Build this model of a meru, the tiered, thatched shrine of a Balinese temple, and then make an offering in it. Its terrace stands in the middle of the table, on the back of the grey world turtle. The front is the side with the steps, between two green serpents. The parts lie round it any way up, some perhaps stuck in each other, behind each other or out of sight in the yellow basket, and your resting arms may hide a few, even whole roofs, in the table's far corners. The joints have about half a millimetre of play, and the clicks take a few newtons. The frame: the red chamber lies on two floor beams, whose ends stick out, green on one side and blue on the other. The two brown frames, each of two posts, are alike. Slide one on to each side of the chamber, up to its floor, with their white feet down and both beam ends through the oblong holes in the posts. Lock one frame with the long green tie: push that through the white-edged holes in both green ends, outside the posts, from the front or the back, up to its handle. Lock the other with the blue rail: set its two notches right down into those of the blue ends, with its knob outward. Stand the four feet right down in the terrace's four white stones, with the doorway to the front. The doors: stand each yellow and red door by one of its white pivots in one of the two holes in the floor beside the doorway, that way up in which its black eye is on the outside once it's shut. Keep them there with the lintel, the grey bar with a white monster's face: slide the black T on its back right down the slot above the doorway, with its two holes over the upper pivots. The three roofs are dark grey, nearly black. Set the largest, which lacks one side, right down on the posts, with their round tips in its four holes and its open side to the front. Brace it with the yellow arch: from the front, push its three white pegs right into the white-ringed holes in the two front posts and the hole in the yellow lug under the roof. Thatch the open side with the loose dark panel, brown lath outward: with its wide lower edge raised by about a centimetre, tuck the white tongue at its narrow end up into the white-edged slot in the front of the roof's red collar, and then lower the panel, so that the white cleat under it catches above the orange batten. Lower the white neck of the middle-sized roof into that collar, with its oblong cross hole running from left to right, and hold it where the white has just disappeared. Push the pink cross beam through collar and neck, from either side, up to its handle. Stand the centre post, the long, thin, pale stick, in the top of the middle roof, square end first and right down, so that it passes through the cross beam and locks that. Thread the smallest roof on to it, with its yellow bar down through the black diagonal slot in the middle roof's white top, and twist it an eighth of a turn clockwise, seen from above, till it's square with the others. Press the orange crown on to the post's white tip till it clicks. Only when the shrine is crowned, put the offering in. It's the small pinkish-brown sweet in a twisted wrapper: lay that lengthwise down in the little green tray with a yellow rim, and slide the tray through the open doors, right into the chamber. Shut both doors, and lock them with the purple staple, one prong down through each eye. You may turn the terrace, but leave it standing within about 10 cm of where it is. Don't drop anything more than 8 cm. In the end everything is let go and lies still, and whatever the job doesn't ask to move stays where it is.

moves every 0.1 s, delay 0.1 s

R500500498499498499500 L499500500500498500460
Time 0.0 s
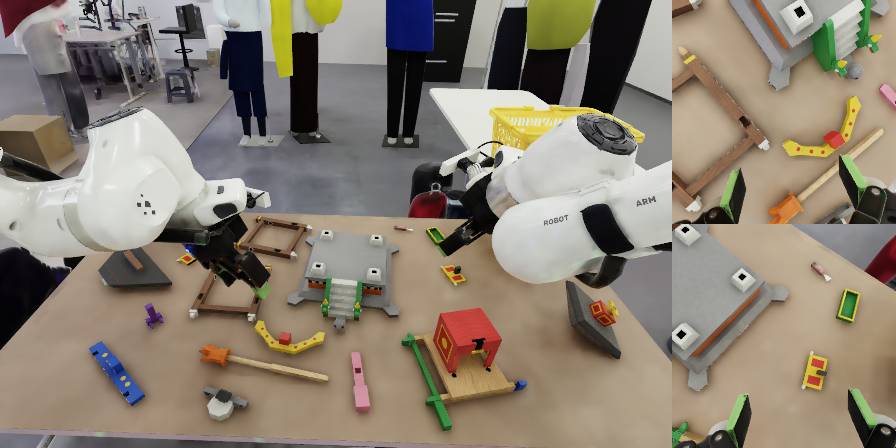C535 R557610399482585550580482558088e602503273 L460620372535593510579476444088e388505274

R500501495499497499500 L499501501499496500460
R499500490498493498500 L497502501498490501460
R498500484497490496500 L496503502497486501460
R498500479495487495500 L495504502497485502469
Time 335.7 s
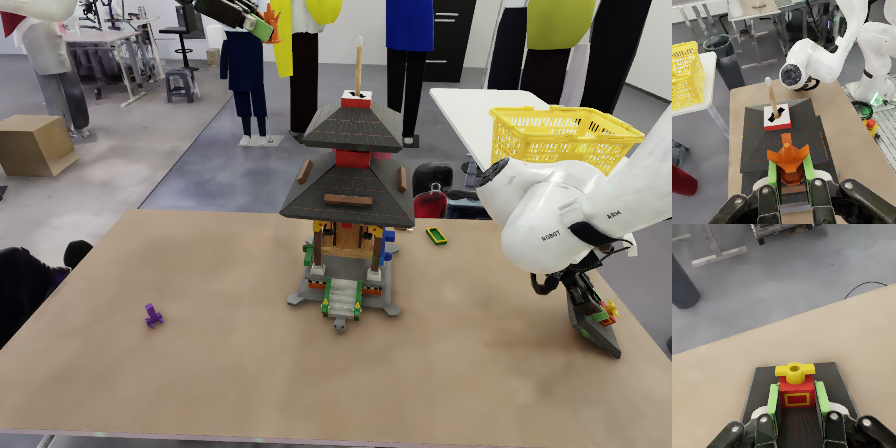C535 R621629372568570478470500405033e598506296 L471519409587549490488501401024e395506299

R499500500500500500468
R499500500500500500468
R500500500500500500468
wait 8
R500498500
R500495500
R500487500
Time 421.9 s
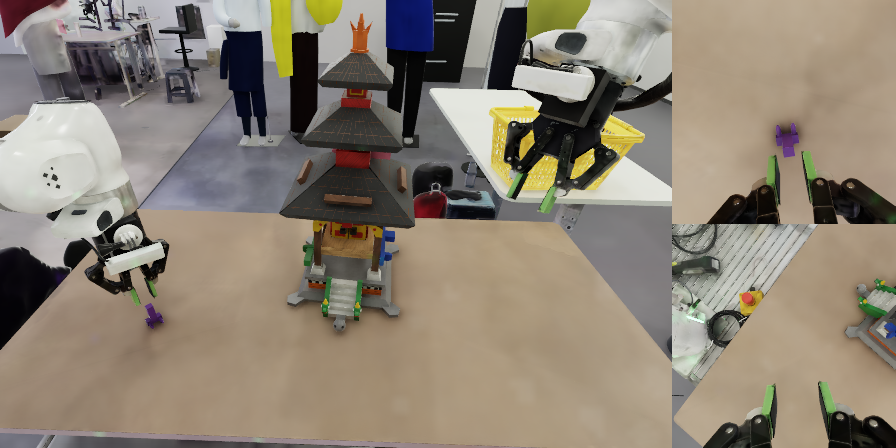C535 R563567365471593475436501577042e620505268 L409628374509599490428500431026e371508279

L502513499500499499500
L501509500
L501508500
L501507500
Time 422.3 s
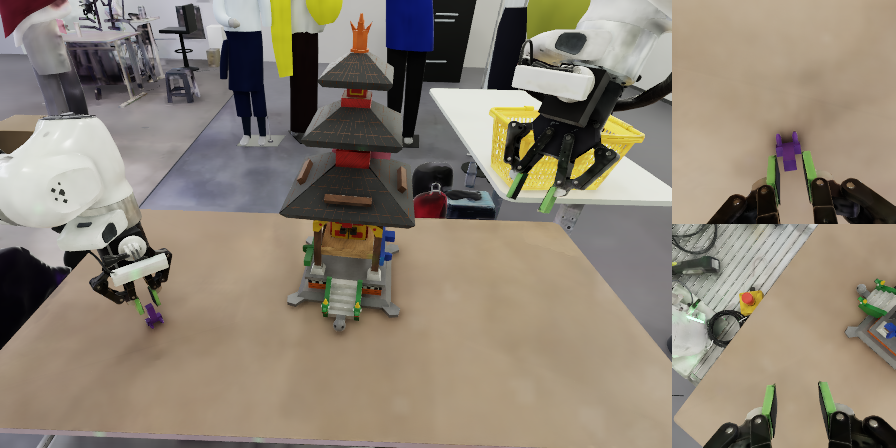C535 R563567365471593475436501577042e620505268 L409632374510599490429500430026e373508281

L502508500
L501507500
L501506500
L501505500
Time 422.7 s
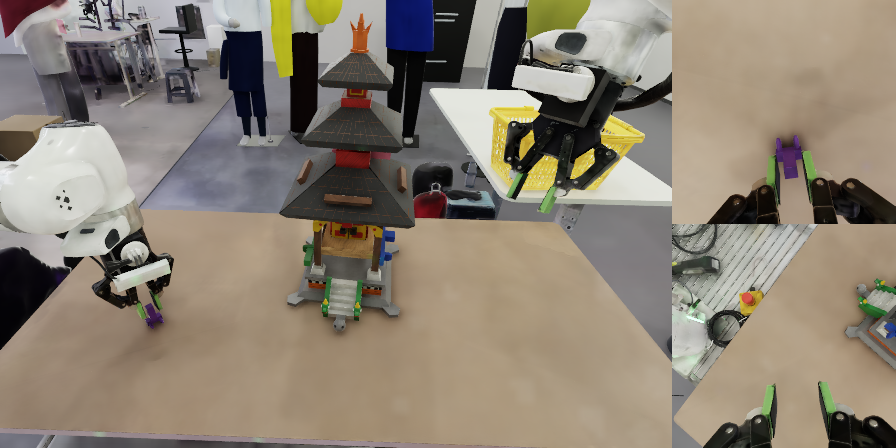C535 R563567365471593475436501577042e620505268 L410635373510599490429500430026e374507282

L501503500
hold
L501500500501500500474
L501500500501500500474
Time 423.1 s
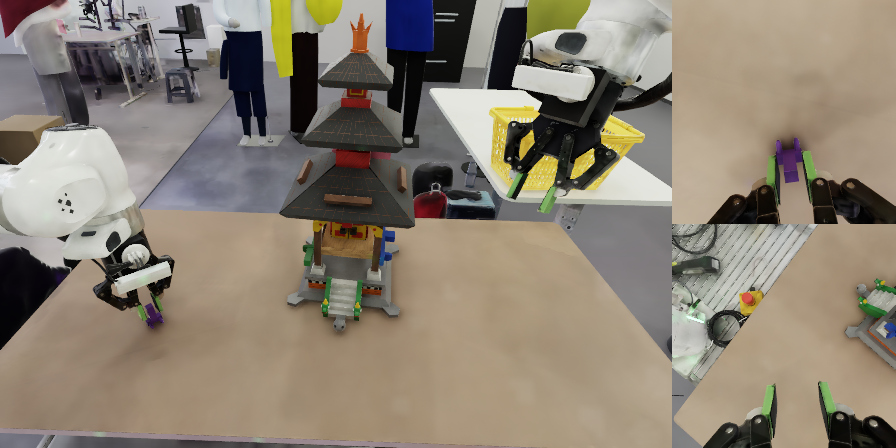C535 R563567365471593475436501577042e620505268 L410636374510599490429500430024e374507283

L500500500501500500476
L499500500500500500486
L499500500500500500488
L500500500500500500488
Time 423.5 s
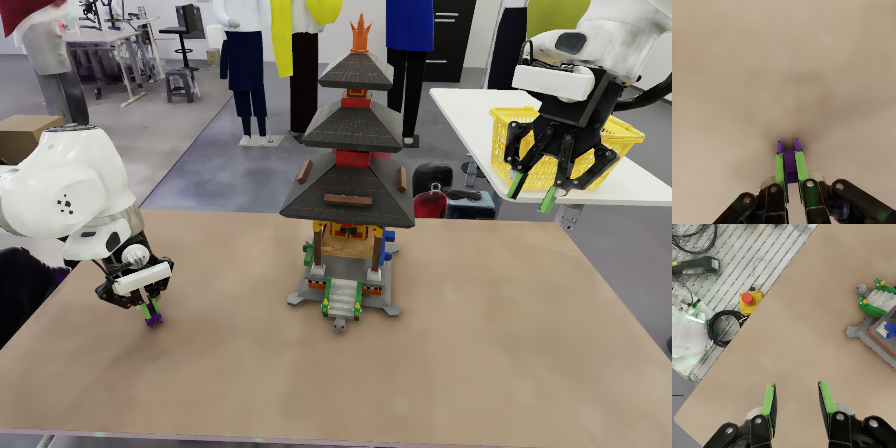C535 R563567365471593475436501577042e620505268 L410636374510599490429501430012e374508282

L500500500500500500488
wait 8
L500498500
L500495500
L500489500
L500484500
L506479501502501502490
L511477501505503503490
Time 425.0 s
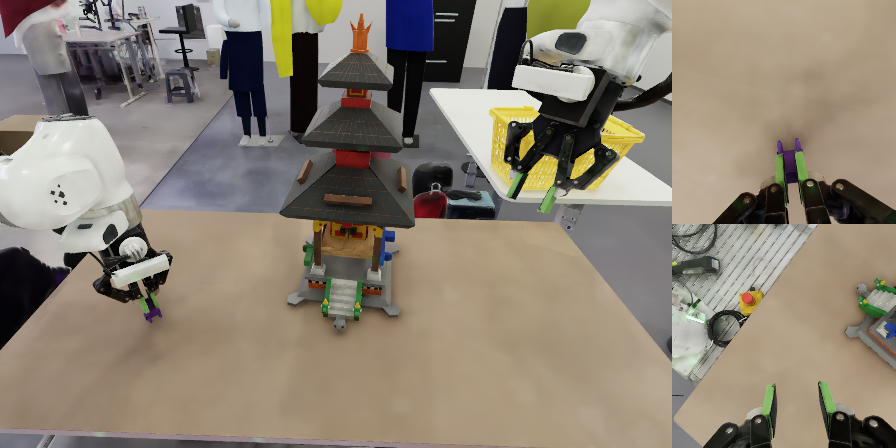C535 R563567365471593475436501577042e620505268 L411630374510599492428501431012e371508279

L520477503508504505490
L524479503510504505490
L530480504513505507490
L533479505514506508490
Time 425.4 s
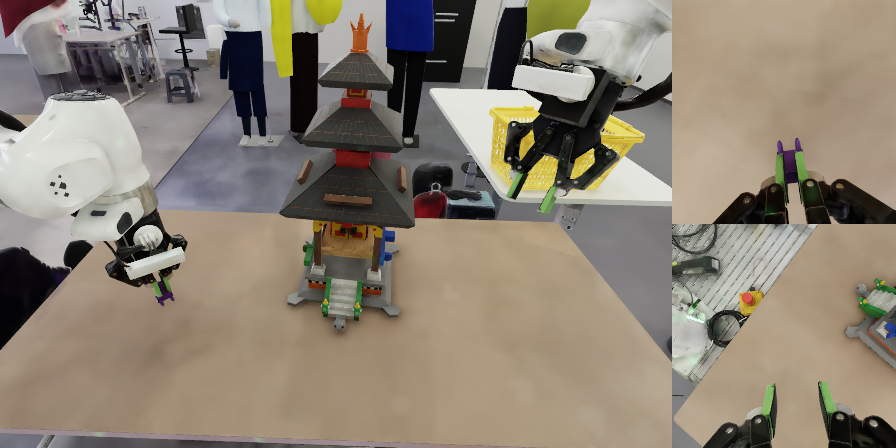C535 R563567365471593475436501577042e620505268 L421620376502600506423506437012e370509273

L532481504514505508490
L530483504513504507490
L517491502508502504490
L518492500508502504490
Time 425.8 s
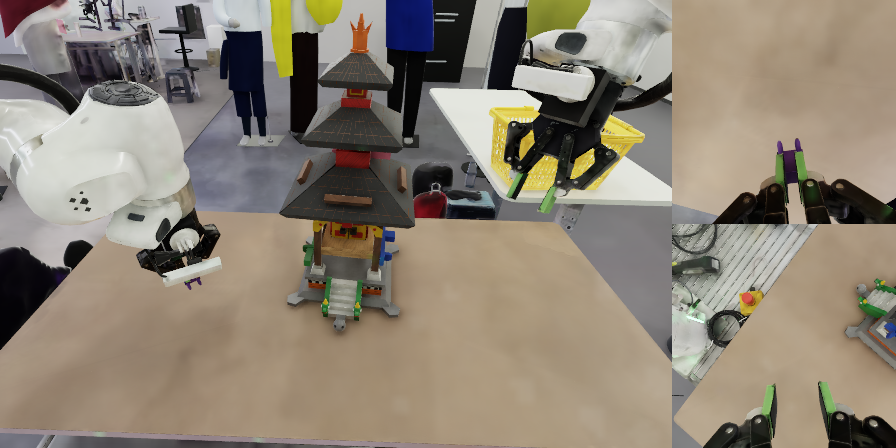C535 R563567365471593475436501577042e620505268 L434613377494597523418508443012e373509270

L524490500511504505490
L525491498510503504490
L523494497509503504490
L525494499511505505490
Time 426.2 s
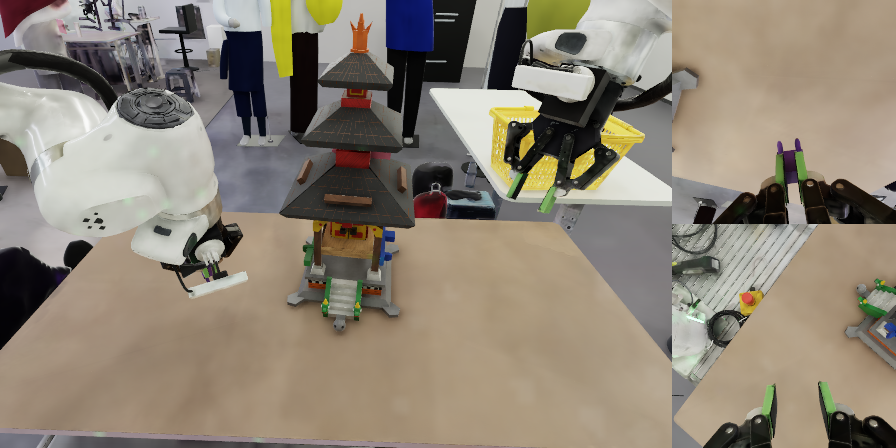C535 R563567365471593475436501577042e620505268 L442610377490593536415511449012e376508269

L535494494515506506490
L535497492515506505490
L519498497509504503490
L520499496510505503490
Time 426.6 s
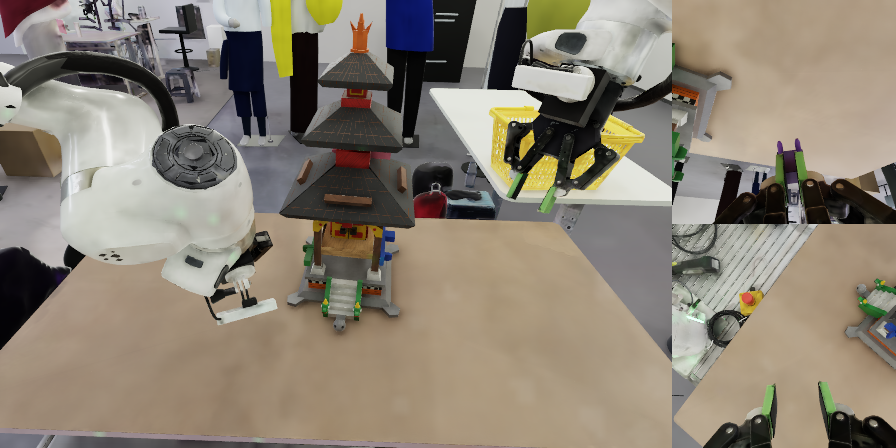C535 R563567365471593475436501577042e620505268 L455607374488583554410514459012e381507268

L526498495513507504490
L532500491516508504490
L526502493514507504490
L521500499513507504490
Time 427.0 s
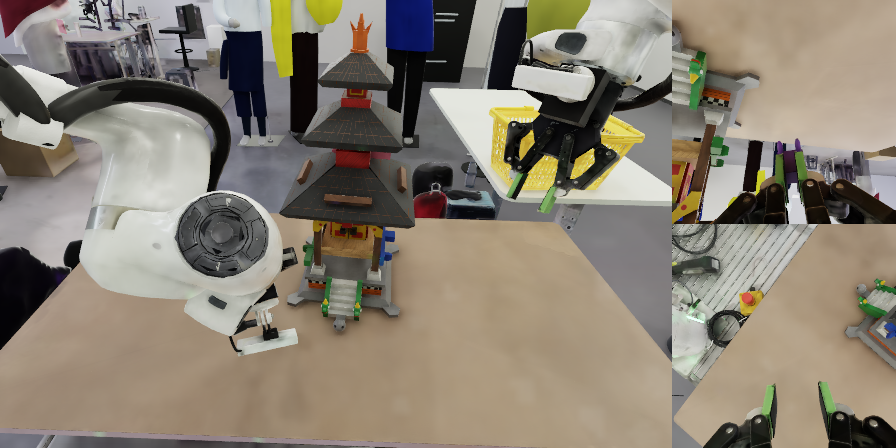C535 R563567365471593475436501577042e620505268 L466607372490570570405515472012e386506268

L523500499513507503490
L523500501513506503490
L522498503513507504490
L523496506513507504490
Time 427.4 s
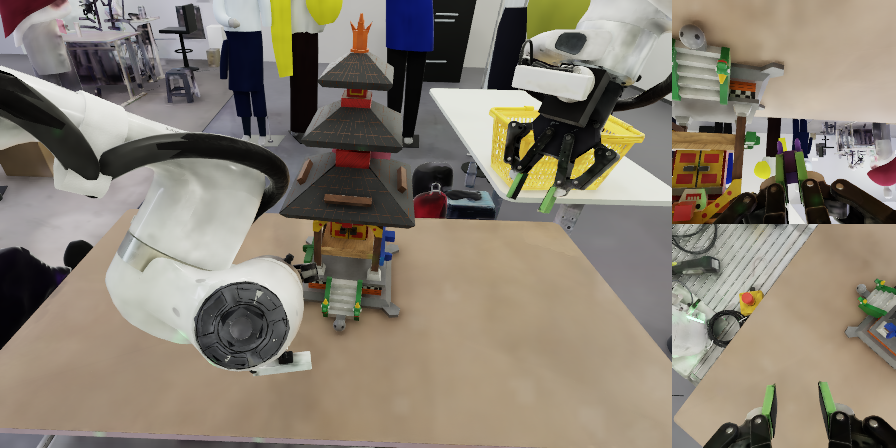C535 R563567365471593475436501577042e620505268 L475606371495555583402513486012e393505270

L525495508514508504490
L527494512514508504490
L528494513514507503490
L528492516514506503490
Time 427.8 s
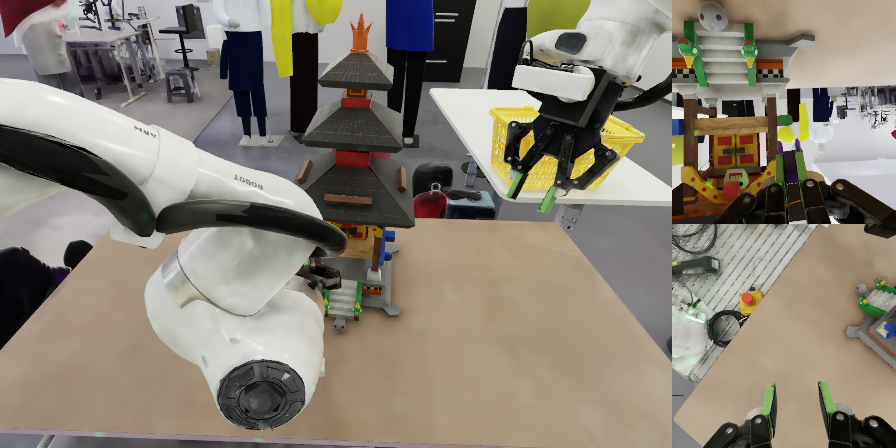C535 R563567365471593475436501577042e620505268 L486603375503537593400509500012e401504275

L527492516513506503490
L521495513509505502490
L516495511507503501490
L514495509506502501490
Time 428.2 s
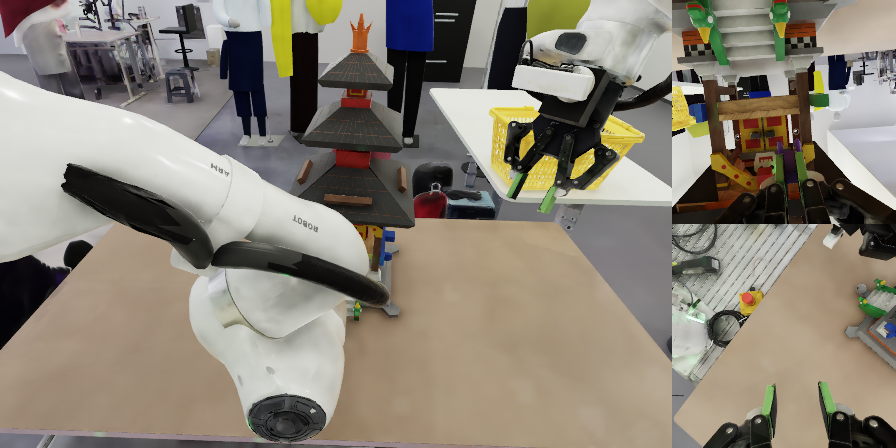C535 R563567365471593475436501577042e620505268 L494599381509523597400505508012e408505282

L513497508505502501490
L510499507503502501490
L507498505503501501490
L505499503
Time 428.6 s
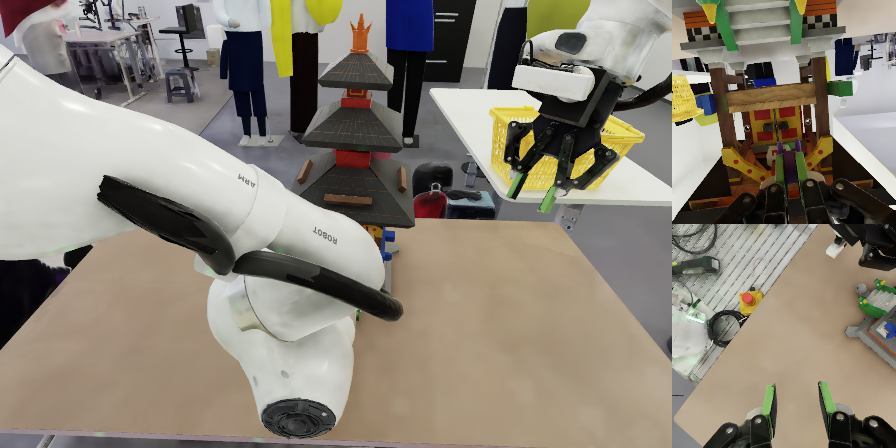C535 R563567365471593475436501577042e620505268 L499598383511517598401504511012e411505286

L505501503502501501490
L506499504
L506499505502501501490
L506499505502501501490
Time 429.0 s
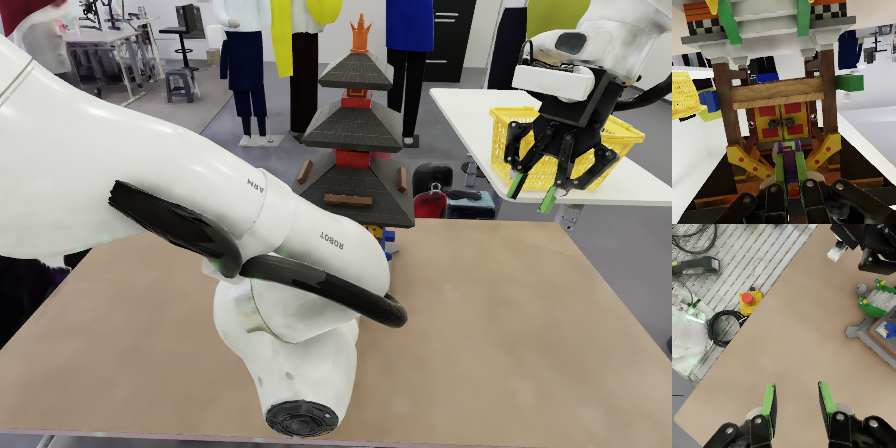C535 R563567365471593475436501577042e620505268 L501597385513515598401502512012e412506287

L503501503
hold
hold
hold
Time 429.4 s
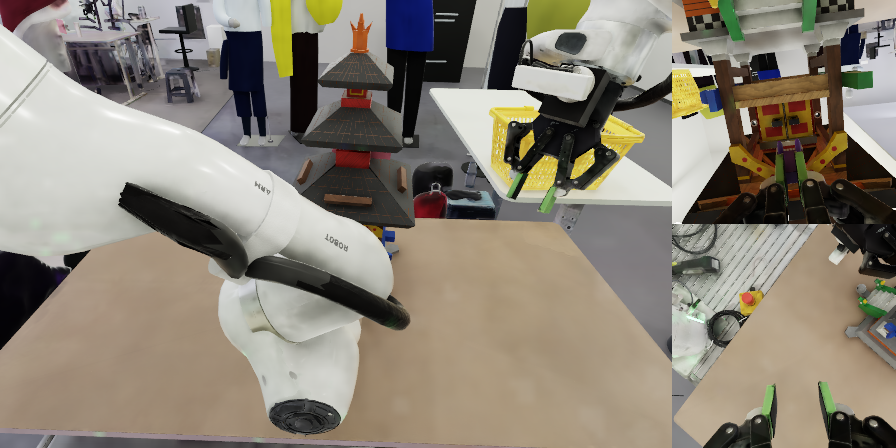C535 R563567365471593475436501577042e620505268 L501597386513514598401502513012e413506288

L501501503
L501502505
L502502510
L503503513
L503502509
L502502508
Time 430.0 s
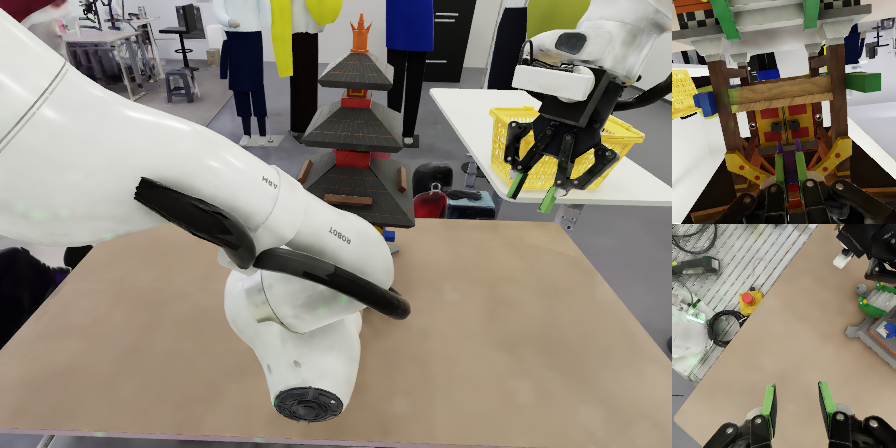C535 R563567365471593475436501577042e620505268 L502597389513513598401501513012e414506290

L502501506
L501502507
L502503505
L502501504
